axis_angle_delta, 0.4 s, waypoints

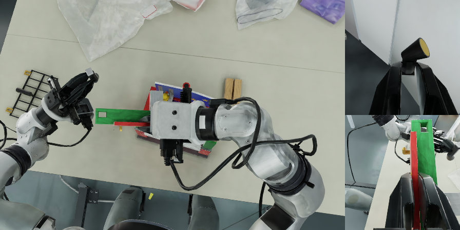R 238 48 345, -6 88 -48, 97 15 16, 6. L 323 187 270, 62 -68 40, 78 60 -18, 13. Camera 141 -16 837, 24 4 -97, 17 -98 0

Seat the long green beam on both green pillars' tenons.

right position: 0.0 0.0 0.0; rotation: -0.20 0.88 -0.44 0.1; gripper: 0.0
left position: 0.9 -10.0 4.2; rotation: 0.52 -0.32 -0.79 29.9; gripper: 0.0
